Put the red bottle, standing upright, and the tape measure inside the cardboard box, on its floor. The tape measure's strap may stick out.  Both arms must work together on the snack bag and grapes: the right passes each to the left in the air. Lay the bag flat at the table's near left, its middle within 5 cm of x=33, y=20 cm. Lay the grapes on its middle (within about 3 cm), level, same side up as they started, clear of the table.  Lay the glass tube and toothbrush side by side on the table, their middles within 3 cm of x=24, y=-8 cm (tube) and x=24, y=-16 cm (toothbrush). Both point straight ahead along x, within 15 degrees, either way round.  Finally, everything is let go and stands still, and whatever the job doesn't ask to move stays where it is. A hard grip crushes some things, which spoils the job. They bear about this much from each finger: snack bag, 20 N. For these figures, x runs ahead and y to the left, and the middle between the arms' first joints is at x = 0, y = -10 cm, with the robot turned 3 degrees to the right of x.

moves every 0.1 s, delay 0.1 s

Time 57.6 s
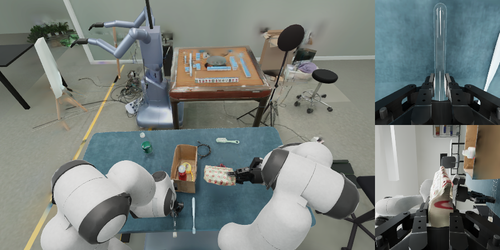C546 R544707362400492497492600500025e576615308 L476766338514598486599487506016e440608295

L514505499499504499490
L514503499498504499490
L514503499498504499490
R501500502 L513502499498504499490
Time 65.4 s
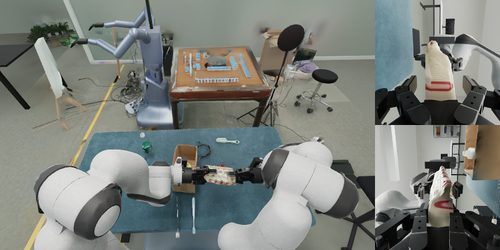C546 R544708363400491497492600500025e576616308 L530708363599512503511401501073e434607294

L498499499500500500467
L498499499500500500480
L498500499500500500493
L498503498
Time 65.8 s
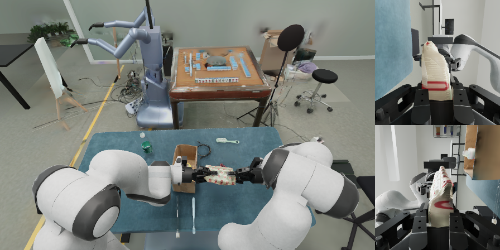C546 R544708363400491497491600500025e576616308 L530706363599511503511401501025e434607294

L498503498
L499503498
L499503498
L499503498
L499502498
L499502498
L499502499
L499502499
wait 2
R500500500500500500540
R500500500500500500540
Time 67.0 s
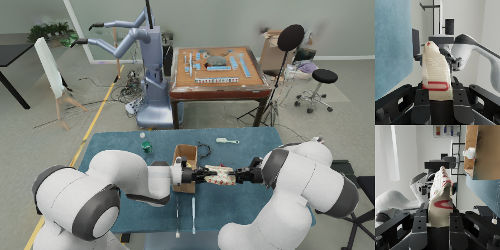C546 R544708363400491497491600500025e576616308 L530707362599511503511401501025e433607294

R500500500500500500540
R500501500500500500540 L501498501
R515502500500500500537 L493494503502501494500
R530503499500500500525 L484492503502501489500
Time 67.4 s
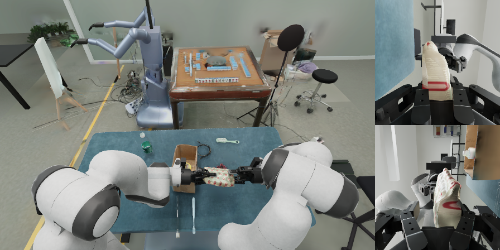C546 R544707363400491497491600500066e576616308 L529708361599512503511401502025e433607294

R539504499500500500514 L478493503502500487500
R544508500497500498500 L466498504501500487500
R544512501495499496500 L459502504501500488500
R542515503493498493500 L454503505500500488500
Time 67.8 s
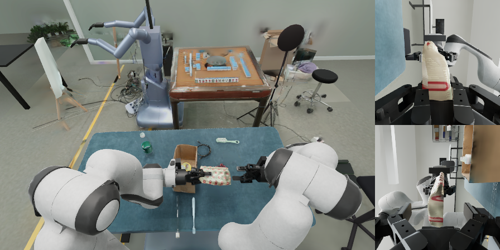C546 R553707365400493501493600500085e578617309 L522705361600500503500400501025e432607295

R529512501495496495500 L466503506500499491500
R517513504493496492500 L466505506501499494500
R507515507492497489500 L465506504501500497500
R502518509490497486500 L459505503
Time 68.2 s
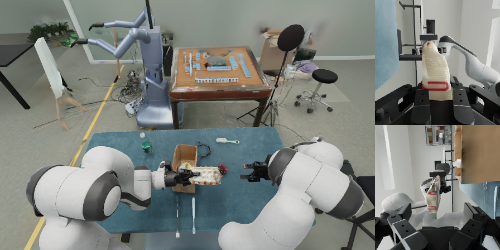C546 R562709369400499503499600494085e581618310 L510705361600491503491400501025e430608299

R499515506492497488500 L466504505
R497513507492497487500 L464504505
R496512509491498485500 L462504504
R497512511490499483500 L456504503
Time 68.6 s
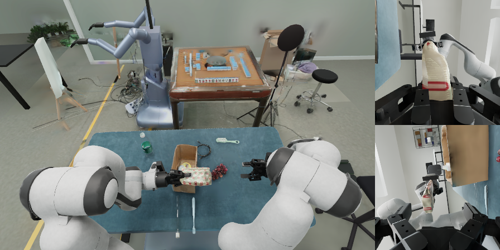C546 R563713373400508504508599485085e580618310 L499706360600491503491400501025e427608299

R497508507493498486500 L465504504
R496507508493498485500 L463504505
R497509509492499484500 L461505504
R498512511490500483500 L455506503
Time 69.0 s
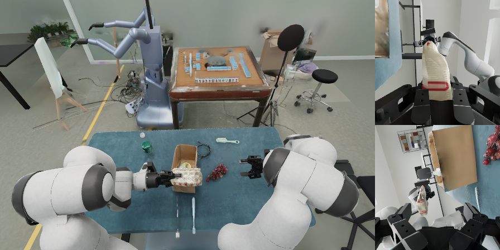C546 R562716378402520504519596477085e577617310 L488706360600491503491400501025e424608299

R497509507492499486500 L464506505
R497509507492498485500 L462507507
R498510507491498484500 L460507507
R499512510490498482500 L454508507
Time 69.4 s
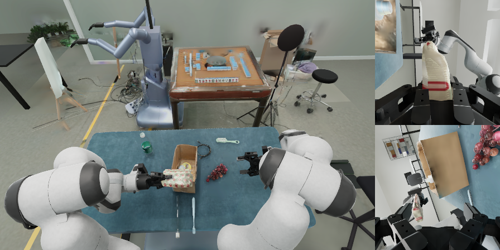C546 R561718382405531505529591469085e574615309 L477706358599490504490401501025e421608300

R499509506492498485500 L462507509
R499509507492498485500 L460508510
R500511507491498484500 L459509509
R501513509490499482500 L453509508
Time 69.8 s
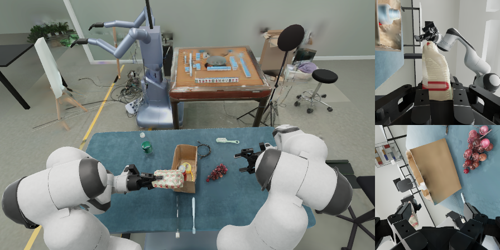C546 R560721387410543503538584461085e571614309 L465707358599490504490401501025e419609302

R501510506493498485500 L461509509
R500509507492498485500 L459511509
R501509508491498484500 L457512508
R503511510490499482500 L452513507501502502500
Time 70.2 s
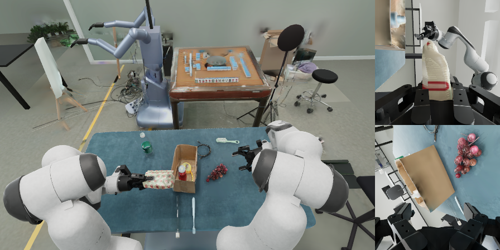C546 R560723391414552501546577455085e569614309 L455707358599489505489401501025e417610305

R502509507493498485500 L460513508
R501509508493498485500 L459516508501501503500
R502510509492498484500 L458519507501502504500
R503512512490499483500 L453523506501502505500
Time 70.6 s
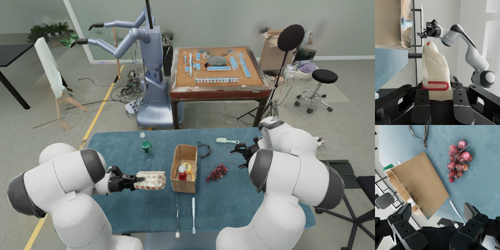C546 R559726395422563497554565447085e567614310 L443710358600491505491400501025e414613311

R503509509492498486500 L462520506501502504500
R503510511492498486500 L462525507501502506500
R504513513491499485500 L462530506501502508500
R505516516490499483500 L459535506501502510500
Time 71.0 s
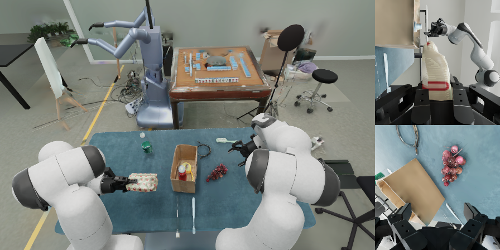C546 R559727398430571493560554441085e565614311 L433714357600496505496400501025e412615316

R504515514493498486500 L466530506501502509500
R504516516492498486500 L469536506501502511500
R505517517491498485500 L471541505501502513500
R506518519490499483500 L470548505501503516500
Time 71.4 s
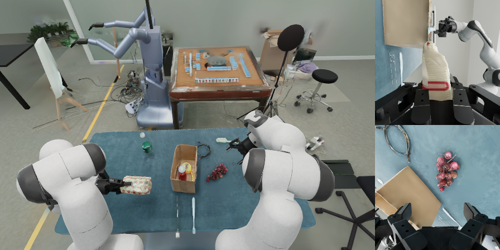C546 R558729402439578488565541436085e564615314 L424722357600504505504400501025e410618321

R505515516493498486500 L475538504501503513500
R504516517493498486500 L475540504501502513500
R505516518492499485500 L475543504501502514500
R506518520490499483500 L473550504501502517500
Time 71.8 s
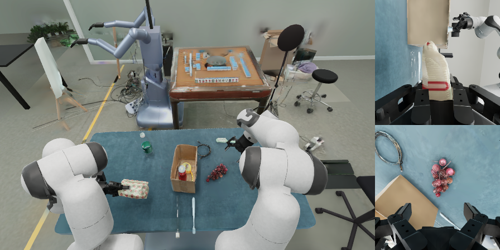C546 R558732406448584483568528432085e563617318 L419732357598517505517401502025e409621324

R506515517493499486500 L478540503501503513500
R502526516492499486500 L479541503500503513500
R500534513492499486500 L480542504500503512500
R500540511492499485500 L480544505500503512500
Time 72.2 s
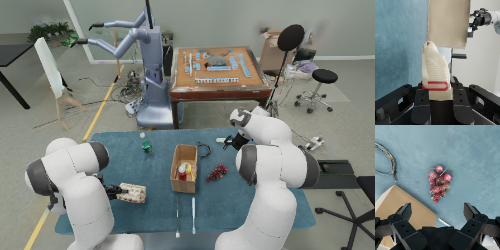C546 R557735410458587476569514429085e562620323 L414742357596529505529404503025e409623327

R501532510494498488500 L485534505501503509500
R501529506497497491500 L490527507501503505500
R503524503499497493500 L494521508501503503500
R505521500500497494500 L495519509501502503500
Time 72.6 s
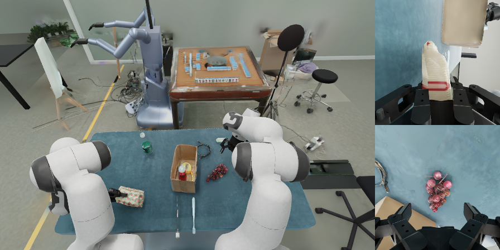C546 R554744411464589471568504427085e561624329 L411750356593536504536407503025e409625330

R505519498500497494500 L495518510501501502500
R504517497500497495500 L495517510
R504516497500496495500 L495516511
R503515496500496495500 L494515512
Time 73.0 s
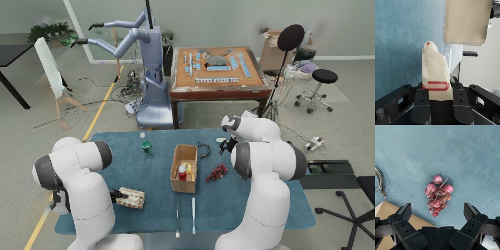C546 R554748411465589471568503427085e560626331 L411752355593536502536407503025e409627332

R503515496500496495500 L494515512502500502500
R503515496500496495500 L494515513503500502500
R504513496501497495500 L495514513503499502500
R505511496501497495500 L495513513502499502500
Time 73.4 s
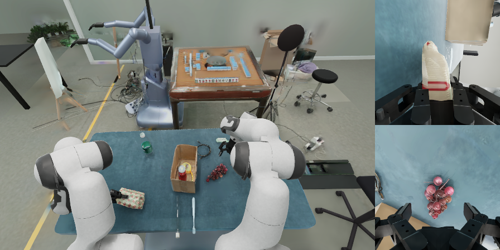C546 R553751411465589470568502427085e560627332 L411753355593536501536407503025e409628333

R505508497501497495500 L495512512
R505506497501497495500 L495511512
R505505498501496495500 L495511512
R504505498500497496500 L495511512
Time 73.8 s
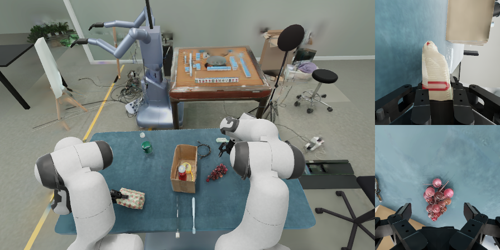C546 R553753411467590470569502427085e560627332 L411754355593537502536407503025e409628333

R502503498500498497500 L495510510
R502501498 L497507506
L498504503
hold
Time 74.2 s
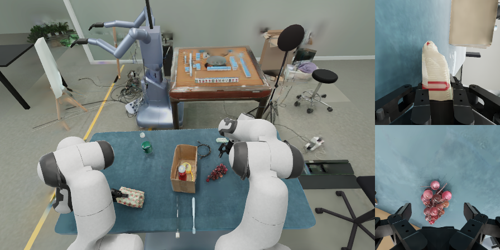C546 R554754410470591470570500429085e559627332 L409756358593538503538407502025e408630335

hold
L501497500
L502496500
L502496500
L502496500
L502496500
L501496500
L501497500
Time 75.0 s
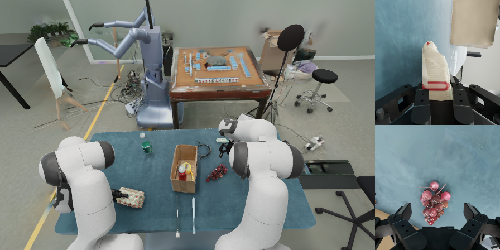C546 R554754410470591470570499429085e559627332 L409757358592538502538408502025e408631336

L501497500
L501497500
R494511496 L501497500501500500527
R490524492 L501498500500500500527
R485536489 L501498499500500500525
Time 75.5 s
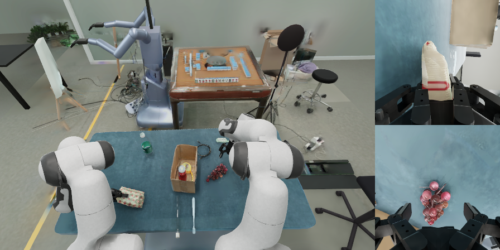C546 R554754410471591470570499429085e559627332 L409757358593538502538407501033e408631336

R481544488 L501499499500500500513
R482542491 L494506498
R484538495 L487512498500500502500
R489526500 L475511498500500504500
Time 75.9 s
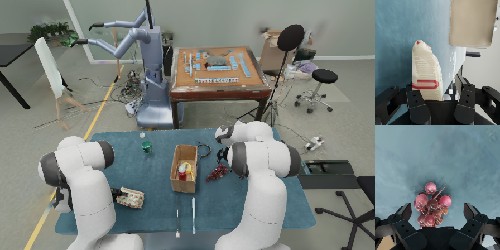C546 R551764405472591470571498430085e558628334 L409756359593538503538407501052e408630335

R493516503500501503500 L463511498500500506500
R495509505501502503500 L452507499499501509500
R495507506501502503500 L446503497499502511500
R495507506501502503500 L453489496498503514500
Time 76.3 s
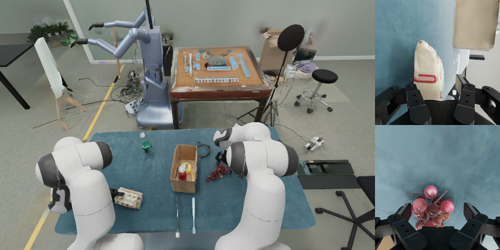C546 R550768404473591469571497430085e558630335 L403757359591541506541409501052e407630335

R495507505501502503500 L464478496498503515500
R495506505500502503500 L475470497497503515500
R496506504 L486470499497502513500
R497504504 L493472498497501512500
